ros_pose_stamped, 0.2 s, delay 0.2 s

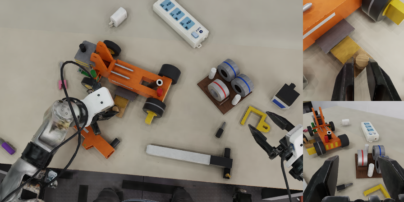R 305 -215 160, 68 71 -20, 72 -69 0, 48. L 320 130 32, 39 -60 -70, -85 -53 -3, 14. Camera 60 -6 935, 32 5 -95, 15 -99 0
right_pose: {position: {x: 0.3046, y: -0.2154, z: 0.1597}, orientation: {x: -0.713, y: -0.303, z: -0.582, w: 0.248}}
right_gripper: {position: 0.0480}
left_pose: {position: {x: 0.3204, y: 0.1301, z: 0.0318}, orientation: {x: 0.802, y: -0.454, z: 0.345, w: 0.176}}
left_gripper: {position: 0.0139}

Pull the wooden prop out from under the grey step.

right_pose: {position: {x: 0.3046, y: -0.2154, z: 0.1595}, orientation: {x: -0.712, y: -0.303, z: -0.582, w: 0.247}}
right_gripper: {position: 0.0481}
left_pose: {position: {x: 0.3043, y: 0.1359, z: 0.0318}, orientation: {x: 0.804, y: -0.452, z: 0.338, w: 0.187}}
left_gripper: {position: 0.0000}
